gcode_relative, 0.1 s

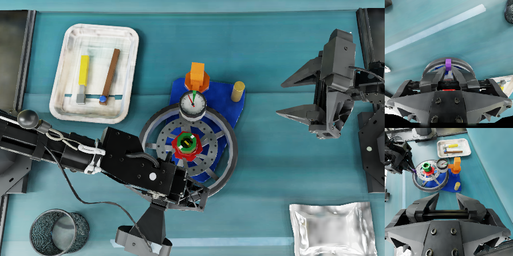R 69 -165 180, 16 73 -67, 98 -22 0, 51. L -95 52 73, 1 1 -100, 31 95 1, 15. Camera -163 5 775, 28 1 -96, 0 -100 -1

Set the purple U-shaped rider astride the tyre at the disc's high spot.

T1 G91 G1 X0.0 Y0.0 Z0.0 A0.0 B0.0 C0.0 S51.5
T2 G91 G1 X0.0 Y0.0 Z0.0 A0.0 B0.1 C0.0 S0.0
